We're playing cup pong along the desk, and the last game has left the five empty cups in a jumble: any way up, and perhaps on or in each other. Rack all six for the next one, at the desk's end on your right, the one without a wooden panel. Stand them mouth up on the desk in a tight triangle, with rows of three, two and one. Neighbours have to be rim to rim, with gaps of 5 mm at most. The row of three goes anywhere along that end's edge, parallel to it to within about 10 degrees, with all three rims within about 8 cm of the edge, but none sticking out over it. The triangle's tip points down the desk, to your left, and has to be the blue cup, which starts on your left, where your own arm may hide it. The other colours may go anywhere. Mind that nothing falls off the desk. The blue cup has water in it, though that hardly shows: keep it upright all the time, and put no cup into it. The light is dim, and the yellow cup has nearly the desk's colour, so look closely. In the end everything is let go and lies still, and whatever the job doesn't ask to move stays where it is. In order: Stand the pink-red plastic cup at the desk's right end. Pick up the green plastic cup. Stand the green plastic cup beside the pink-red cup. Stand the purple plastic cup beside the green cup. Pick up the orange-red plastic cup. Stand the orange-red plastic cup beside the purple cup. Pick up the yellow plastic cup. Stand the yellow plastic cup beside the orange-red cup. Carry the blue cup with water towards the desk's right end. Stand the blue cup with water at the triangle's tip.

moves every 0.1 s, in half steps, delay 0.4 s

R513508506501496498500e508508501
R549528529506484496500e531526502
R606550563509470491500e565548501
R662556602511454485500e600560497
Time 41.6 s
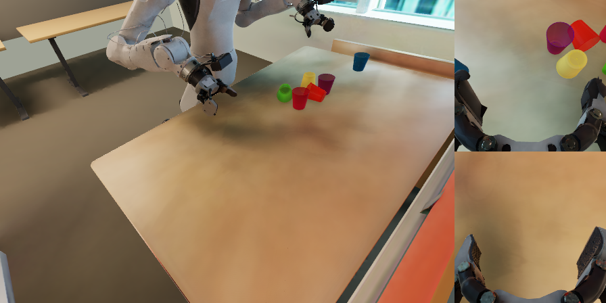C542 R494606421569558457448499415121e391582499 L607600555539558429412503453120e519589639

R708542647509436480500e628562494
R730514684503424480500e647550488
R724484707496420480500e653532483
R691464705492424480500e642514484
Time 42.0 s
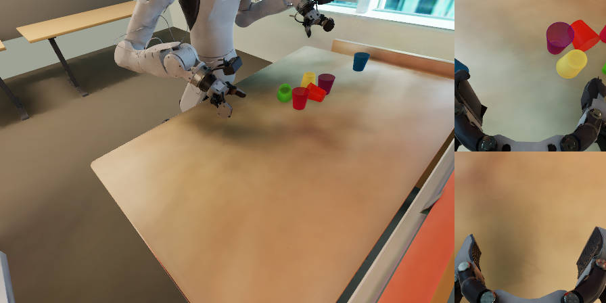C542 R508614430577557471462504408121e400588499 L607600555539558429412503453120e519589639

R639462673490438486500e616500486
R580472609492460493500e573496490
R534486545495484496500e531496496
R508498507
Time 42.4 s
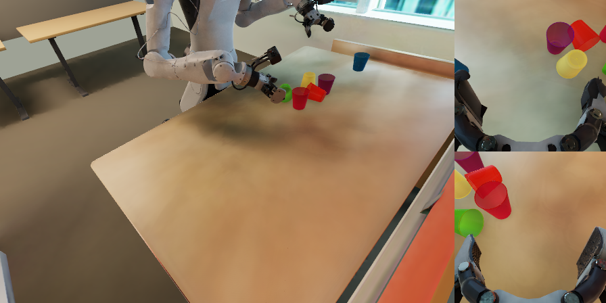C542 R551617468587546516515506401121e426597497 L607600555539558429412503453120e519589639

hold
hold
hold
R502510501500500500493
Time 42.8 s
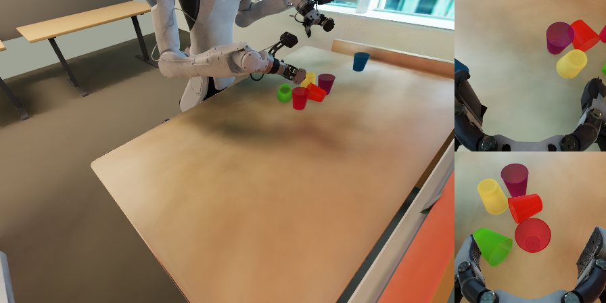C542 R565612487583543534538500408121e439597496 L607600555539558429412503453120e519589639

R506520502500500500493
R509534503502500501486
R513544506502500501486e503494486
R515548507500500500487e503492480
R515550505497498501493
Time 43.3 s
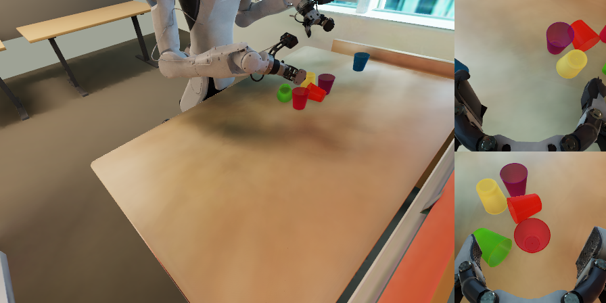C542 R565613487584543534538500407117e439596496 L607600555539558429412503453120e519589639

R517548506
R520546509
R522544511
R522544511e520492490
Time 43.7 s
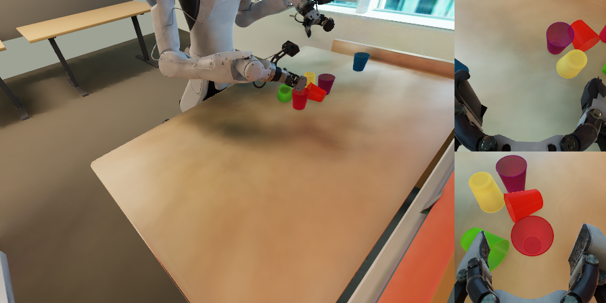C542 R568622488584543534538500407100e440596494 L607600555539558429412503453120e519589639

R518538508e517490487
R513534504
R510524501
R509512505
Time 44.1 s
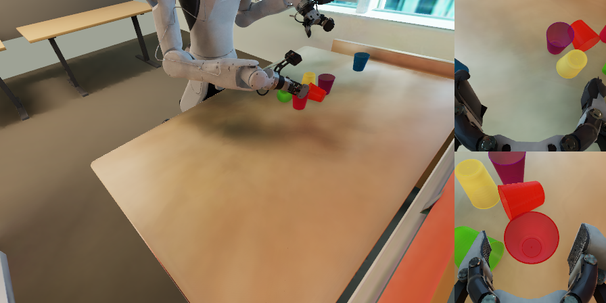C542 R572631489584543534538500407098e444595495 L607600555539558429412503453120e519589639

R506504502500500500493
R504500501500500500493
R502498501500500500486
R502498501500500500486
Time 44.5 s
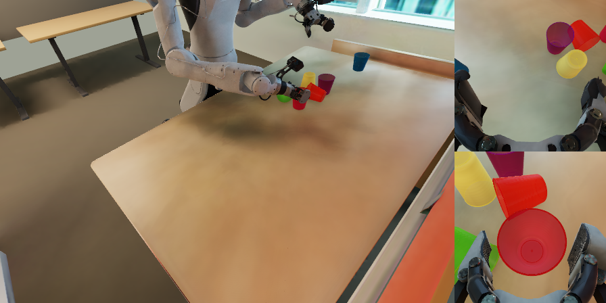C542 R574637490583543535538500408098e447594493 L607600555539558429412503453120e519589639

R502498501500500500486
R502498501500500500486
R500498500500500500486
R500498500500500500493
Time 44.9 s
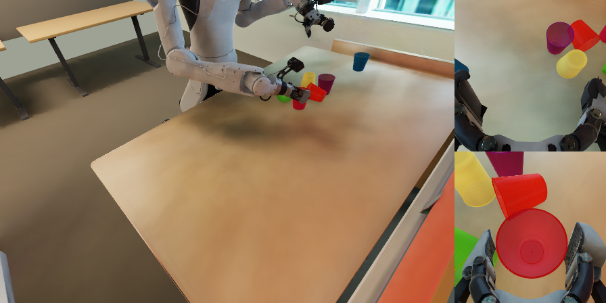C542 R574638490583543535538500408085e447594493 L607600555539558429412503453120e519589639

R500498500500500500493
R500484500500500500493
R500470500
R501436498
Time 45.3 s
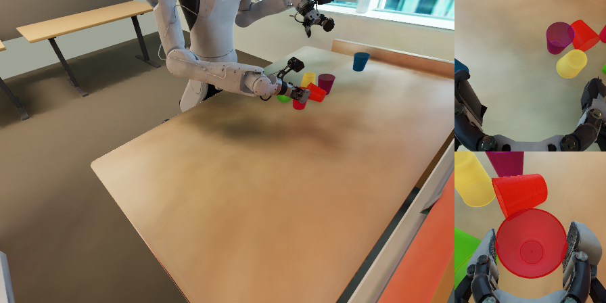C542 R575637490583543535538500408080e447594493 L607600555539558429412503453120e519589639

R498414499e484494480
R501396498e487490477
R498398499
R501420498
